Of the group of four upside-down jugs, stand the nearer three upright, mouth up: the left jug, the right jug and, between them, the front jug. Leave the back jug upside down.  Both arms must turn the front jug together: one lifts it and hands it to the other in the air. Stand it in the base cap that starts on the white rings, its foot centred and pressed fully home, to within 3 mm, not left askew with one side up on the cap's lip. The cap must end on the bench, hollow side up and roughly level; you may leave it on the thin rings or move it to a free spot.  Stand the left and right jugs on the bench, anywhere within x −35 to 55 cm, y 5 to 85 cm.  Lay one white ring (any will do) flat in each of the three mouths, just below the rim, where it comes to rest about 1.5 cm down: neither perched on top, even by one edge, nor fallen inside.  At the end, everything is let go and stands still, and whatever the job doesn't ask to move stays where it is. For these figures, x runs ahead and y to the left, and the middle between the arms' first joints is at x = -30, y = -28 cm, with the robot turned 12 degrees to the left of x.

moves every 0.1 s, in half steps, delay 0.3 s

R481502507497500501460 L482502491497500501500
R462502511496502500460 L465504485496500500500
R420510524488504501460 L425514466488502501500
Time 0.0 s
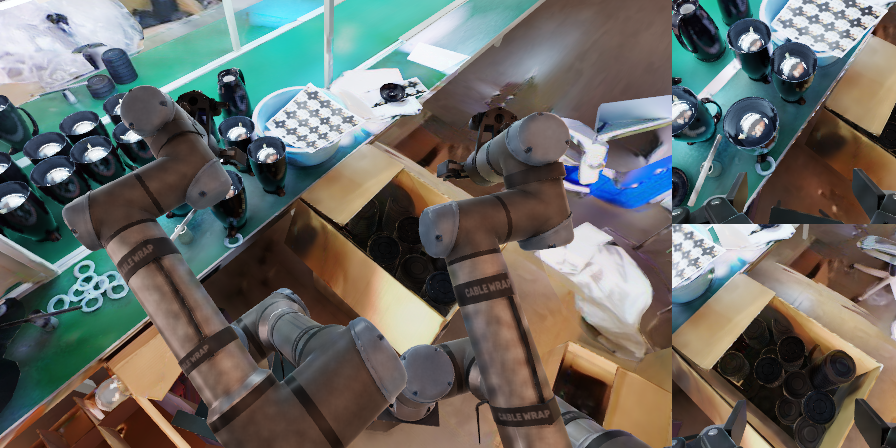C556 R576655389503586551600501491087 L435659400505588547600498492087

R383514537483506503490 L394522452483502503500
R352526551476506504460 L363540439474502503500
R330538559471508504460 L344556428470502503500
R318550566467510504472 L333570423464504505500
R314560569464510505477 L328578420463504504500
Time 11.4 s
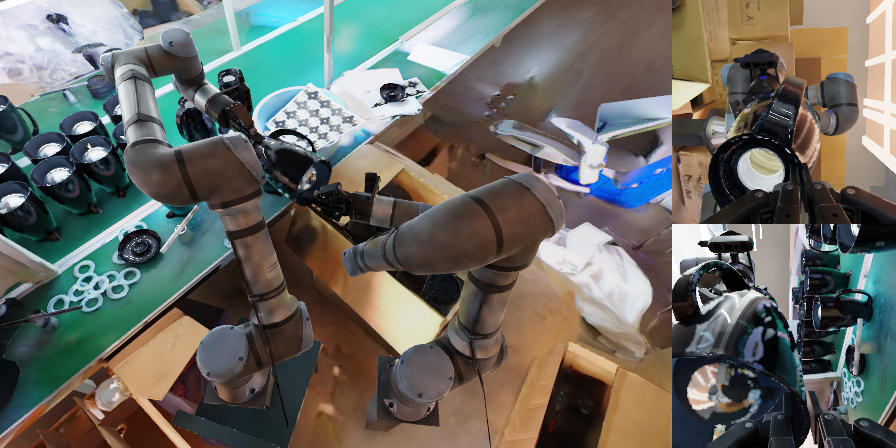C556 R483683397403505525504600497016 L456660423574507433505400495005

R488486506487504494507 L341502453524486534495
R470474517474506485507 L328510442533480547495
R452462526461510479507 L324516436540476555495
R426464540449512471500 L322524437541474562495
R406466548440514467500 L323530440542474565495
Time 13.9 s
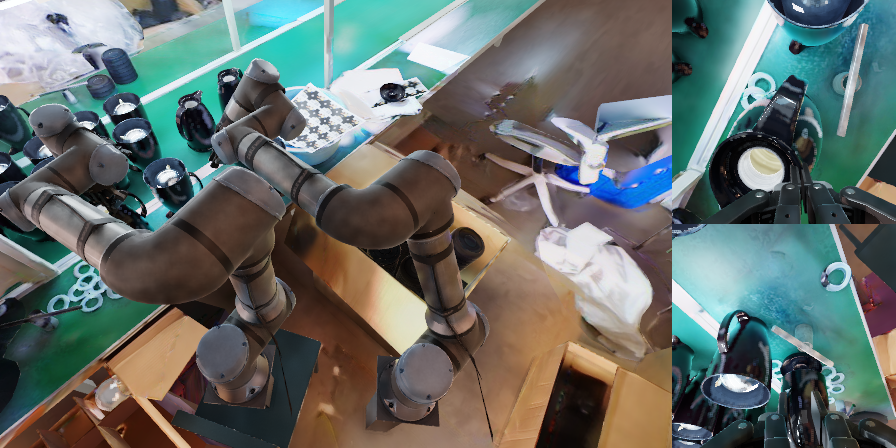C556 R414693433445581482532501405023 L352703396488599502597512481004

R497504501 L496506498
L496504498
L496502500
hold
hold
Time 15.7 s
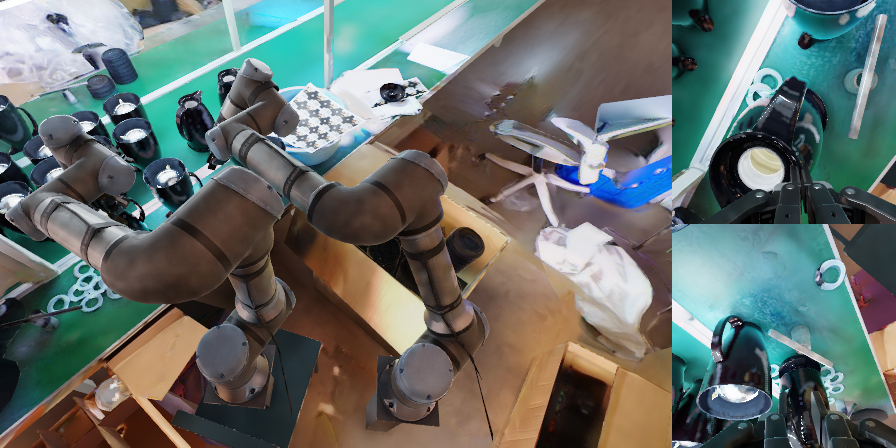C556 R412695434447582478531494405023 L350707396486599502597515482004

L500496522487496485495
L500496522488498483495
L500496522488498483495
L500504518491498487495
L500510513495498493495
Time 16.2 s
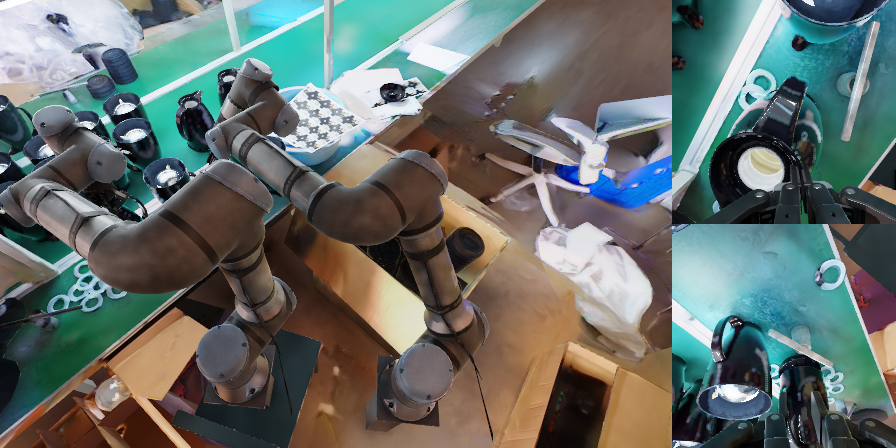C556 R412695434447582478531494405023 L351706399492600498598508483004

L496514509
L494516508
L489512508
L487510509
L494508504504500506495
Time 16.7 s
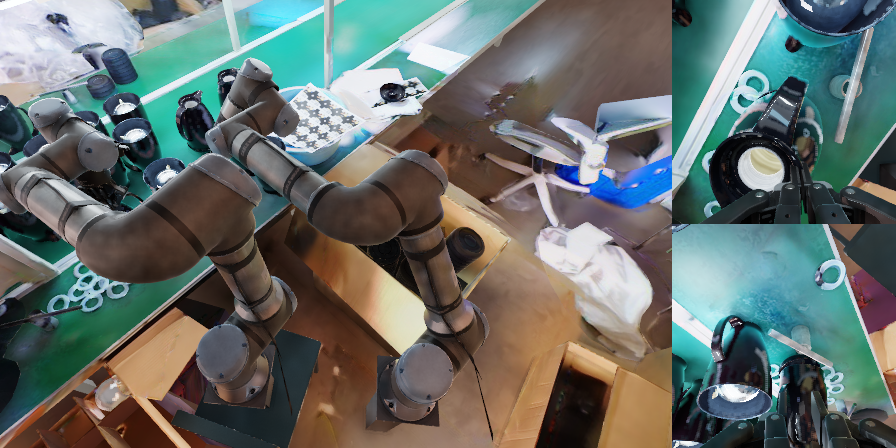C556 R412695434447582478531494405023 L351707401499600493599500484004

L503510499506500510495
L506508496506500510495
L515510492506500512495
L519510489507500512495
L515508492506500510495
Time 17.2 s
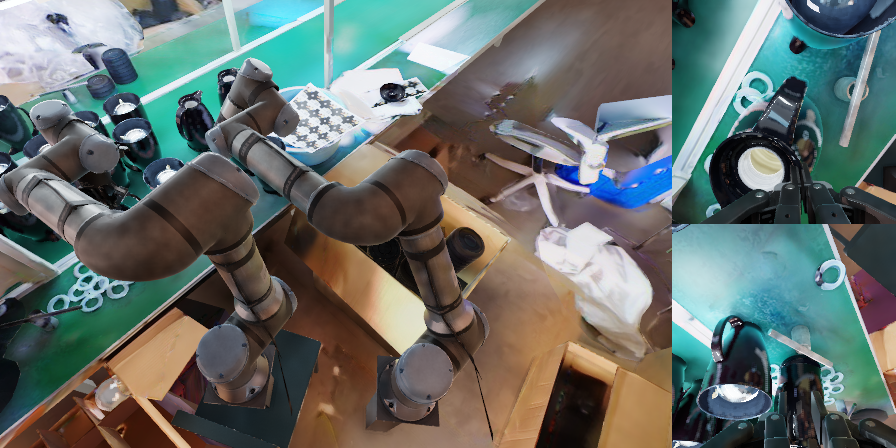C556 R412695434447582478531494405023 L349708402497600494599502485004

L516510490506500510495
L519512489507500512495
L516510490506500510495
L519512489506500512495
L519512489507500512495
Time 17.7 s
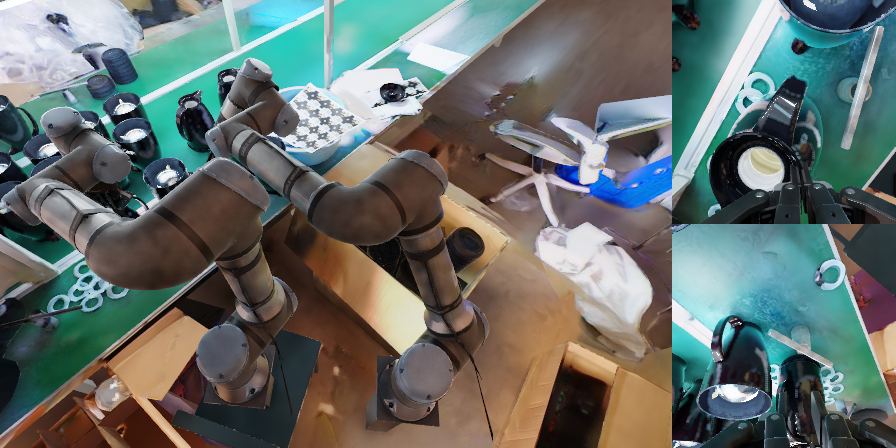C556 R412695434447582478531494405023 L352710401492600497599508485004

L515510492506500510495
L516512490506500510495
L518512491507500512495
L515512492506500510495
L512512494505500509495
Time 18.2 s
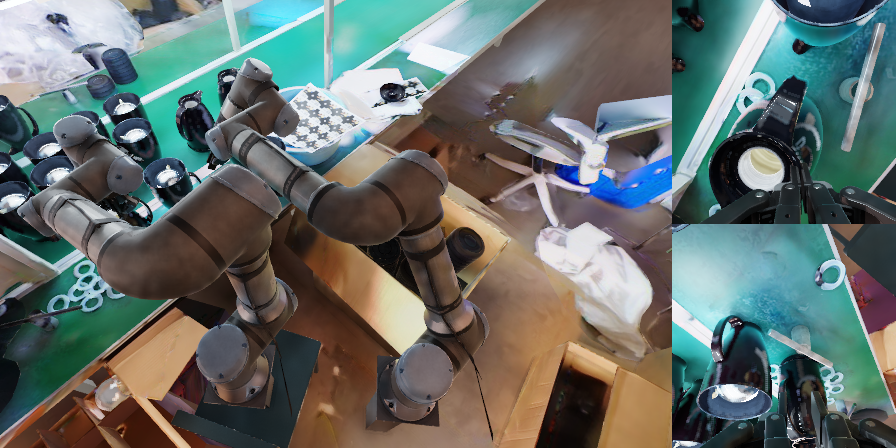C556 R412695434447582478531494405023 L354711399486599501598514485004

L506510496
L504510497
L503510499
L503510499
L501510498
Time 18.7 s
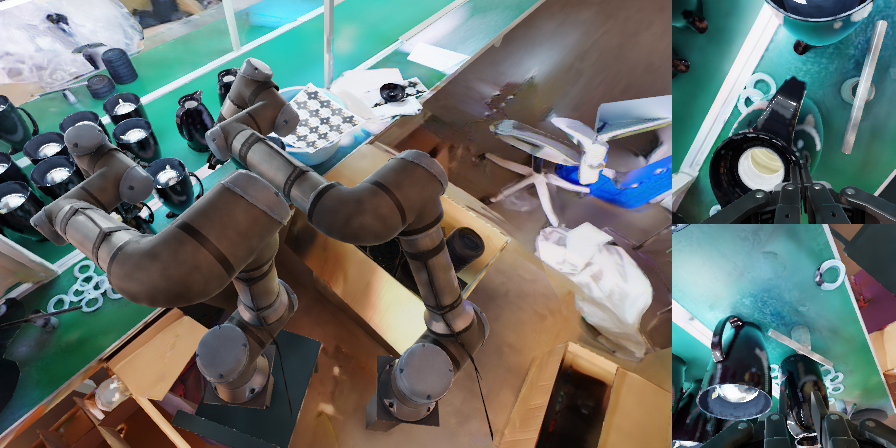C556 R412695434447582478531494405023 L356713398481598504597519486004

L500512500
L501512498
L501514498
L500500500
hold
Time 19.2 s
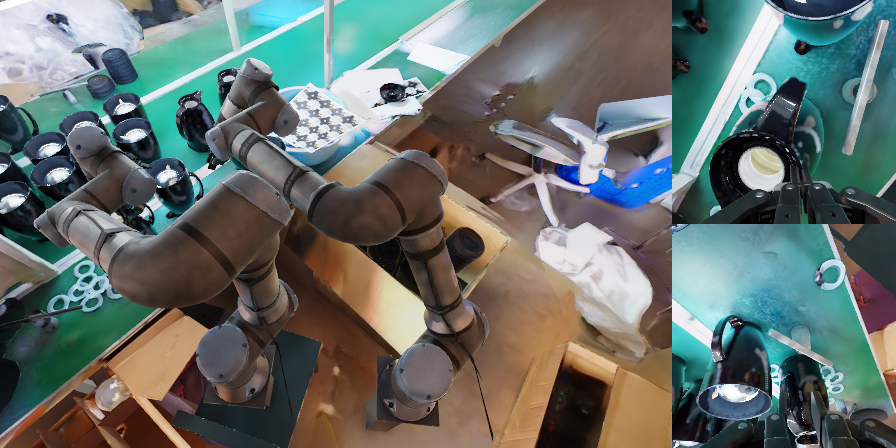C556 R412695434447582478531494405023 L356714398481598504597520486004

hold
hold
hold
hold
hold
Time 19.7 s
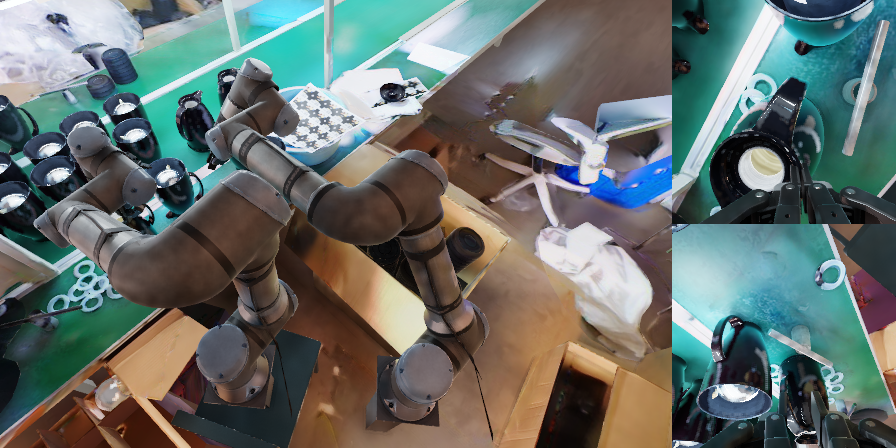C556 R412695434447582478531494405023 L356714398481598504597520486004

hold
L500502500502500501524
L500502500502500501524
L500500500502500501524
L500500500502500501524
L500500500500500500514
